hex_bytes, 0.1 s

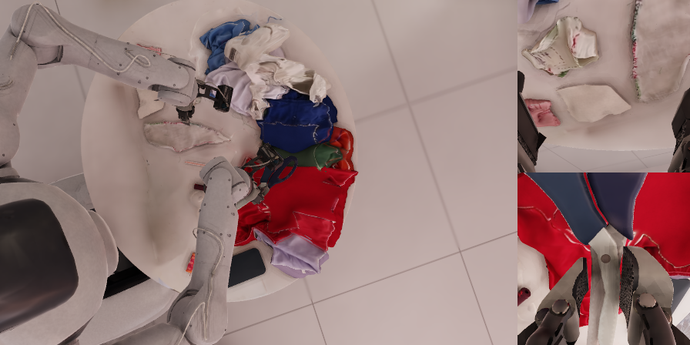R -1 1444 61, 32 95 -3, 63 -24 -74, 24. L -190 1445 301, 0 100 0, -18 0 -98, 100. Camera 1575, 0 100 8, 100 0 0

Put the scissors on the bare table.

7697B77E384B7FD77CFFF8008008008008008002C6
